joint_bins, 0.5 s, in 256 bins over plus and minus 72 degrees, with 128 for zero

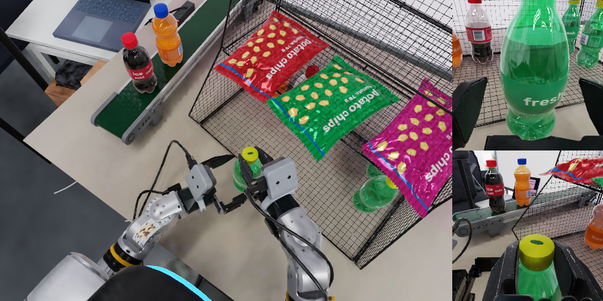R joints -38 -17 15 -22 33 49 19, 321 74 184, 47 88 -8, 88 -48 -2, 29. L joints 5 8 -3 -30 -9 17 -23, 304 82 109, 89 -46 -4, -46 -89 1, 81. Camera 103 -24 684, 36 25 -90, 57 -82 0

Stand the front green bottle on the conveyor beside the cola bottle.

128 128 128 128 128 128 128 0 121 126 127 134 130 129 130 255
